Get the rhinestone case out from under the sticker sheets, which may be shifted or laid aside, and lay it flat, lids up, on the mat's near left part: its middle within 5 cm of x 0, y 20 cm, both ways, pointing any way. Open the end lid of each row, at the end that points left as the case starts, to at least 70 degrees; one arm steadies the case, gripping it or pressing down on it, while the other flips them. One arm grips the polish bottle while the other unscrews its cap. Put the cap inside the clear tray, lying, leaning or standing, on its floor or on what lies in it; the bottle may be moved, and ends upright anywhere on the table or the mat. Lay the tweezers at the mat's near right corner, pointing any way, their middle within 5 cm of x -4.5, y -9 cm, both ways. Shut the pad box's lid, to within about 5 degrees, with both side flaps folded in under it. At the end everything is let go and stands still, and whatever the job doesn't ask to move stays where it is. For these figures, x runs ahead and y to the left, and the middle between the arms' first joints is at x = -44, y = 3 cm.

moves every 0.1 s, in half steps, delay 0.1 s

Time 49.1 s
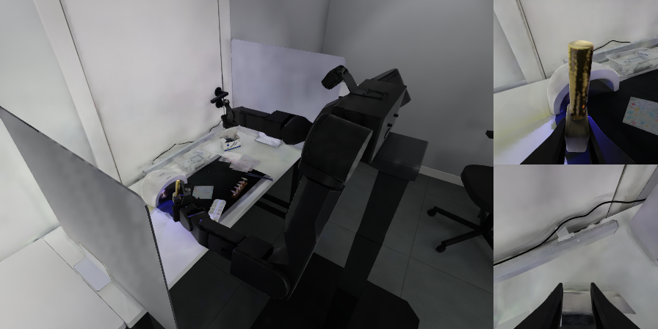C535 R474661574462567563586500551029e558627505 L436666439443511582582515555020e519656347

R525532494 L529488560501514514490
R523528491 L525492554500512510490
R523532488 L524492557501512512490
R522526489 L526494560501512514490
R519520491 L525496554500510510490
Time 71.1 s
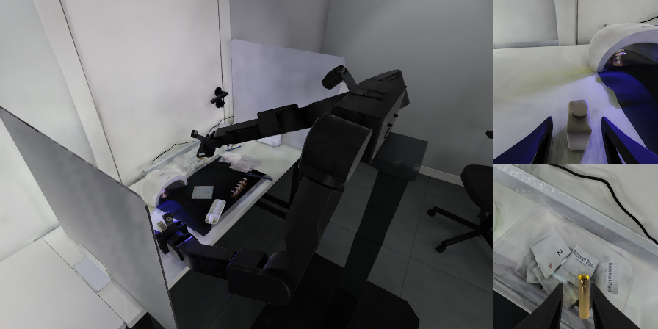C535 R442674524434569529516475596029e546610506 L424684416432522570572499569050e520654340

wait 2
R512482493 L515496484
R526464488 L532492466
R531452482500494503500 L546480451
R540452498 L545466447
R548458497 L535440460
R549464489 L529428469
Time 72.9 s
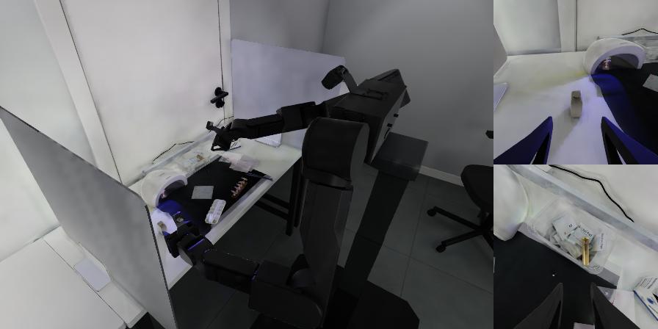C535 R462660514434570528515476596029e567613522 L437671403433522571572500569050e534652327

R522486516
R517484517
R513490518
R510494517
R509494519
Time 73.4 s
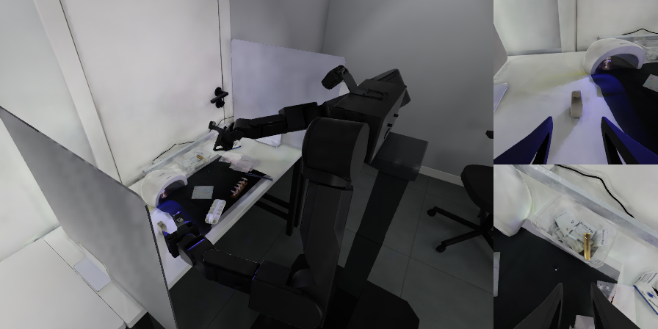C535 R465659513434570527514477596029e569614523 L437670403433522571572500569050e534652327

R509494519
R507496517
R504498509
hold
hold
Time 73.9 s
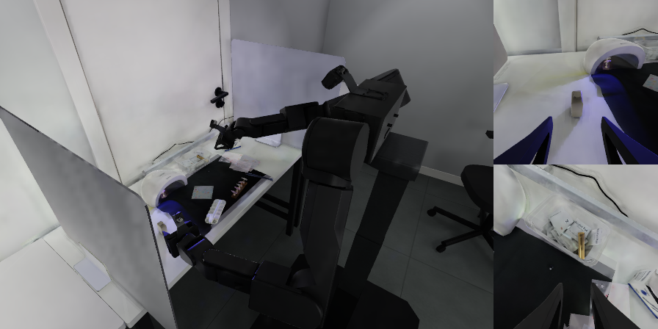C535 R466658516434569528516476596029e570614523 L437670403433522571572500569050e534652327

hold
hold
hold
hold
hold
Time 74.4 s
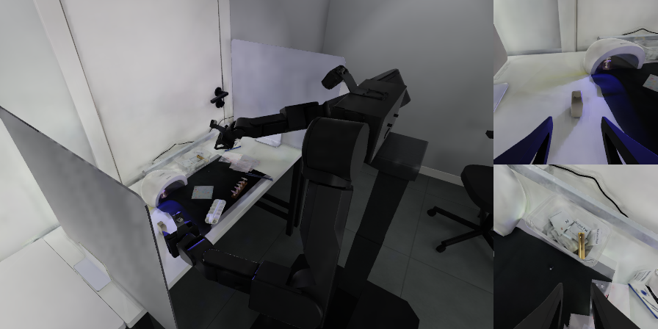C535 R466658516434569528516476596029e570614523 L437670403433522571572500569050e534652327

hold
hold
hold
hold
hold
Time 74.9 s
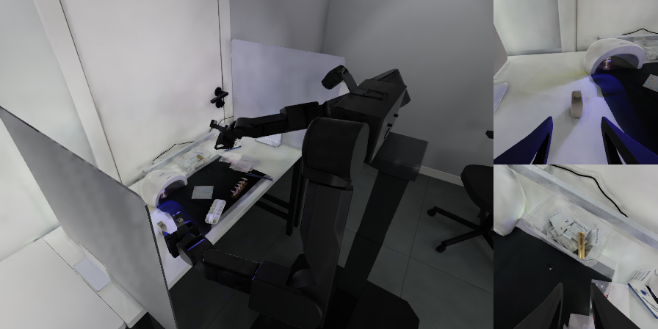C535 R466658516434569529516475596029e571614523 L437670403433522571572500569050e534652327

hold
hold
hold
hold
hold
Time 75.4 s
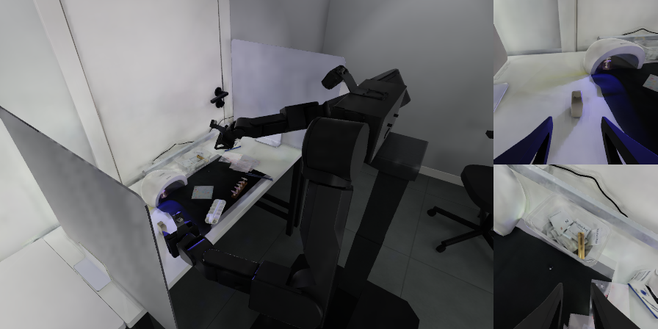C535 R466658516434569529516475596029e571614523 L437670403433522571572500569050e534652327

done
